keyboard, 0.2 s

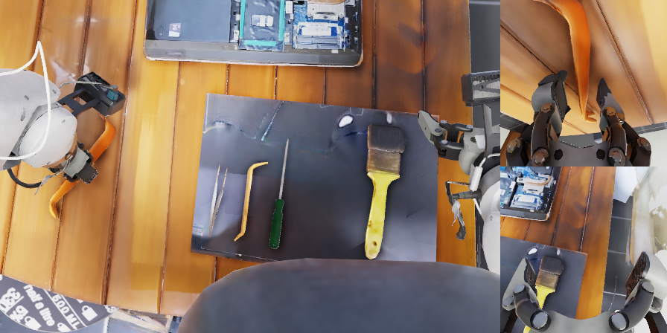R 293 802 275, -7 56 83, 99 -3 10, 121. L -263 936 222, 0 100 0, 80 0 -60, 36. Camera 953, 0 97 23, 100 0 0

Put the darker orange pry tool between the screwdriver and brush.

L> a1 f2 x36
